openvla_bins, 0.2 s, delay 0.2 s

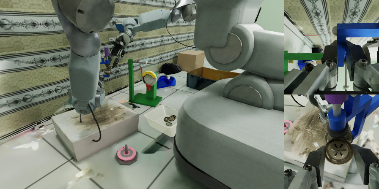R -169 -152 897, -32 87 -37, -91 -16 39, 36. L -207 -97 885, -1 -40 92, 1 -92 -40, 10. Camera 518, 0 -92 -40

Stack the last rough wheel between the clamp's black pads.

128 128 127 128 128 128 62 128 128 128 128 128 128 0
